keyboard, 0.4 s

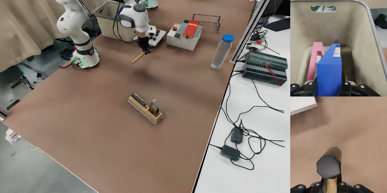R -23 757 965, 7 99 16, 70 7 -71, 19. L -197 655 1395, -62 73 28, 40 -1 92, 33. Camera 851, -3 81 59, 100 3 0

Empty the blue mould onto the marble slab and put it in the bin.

R> a2 f33 s4 e1 j1 x18 L> d26 f26 s11 k4 l10 x33
